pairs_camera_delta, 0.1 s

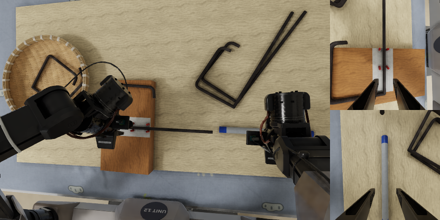R 261 59 614, 22 -2 98, 3 -100 -2, 38. L -118 45 657, 23 17 96, -7 98 -16, 25. Camera 736, -22 1 -98

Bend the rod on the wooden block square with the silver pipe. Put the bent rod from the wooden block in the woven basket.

R: position x=+5 y=+1 z=+24 rotation rx=-0.5 ry=+0.2 rz=+0.3 grip=+1 | L: position x=+0 y=+3 z=+23 rotation rx=-0.4 ry=-0.5 rz=+0.2 grip=+1
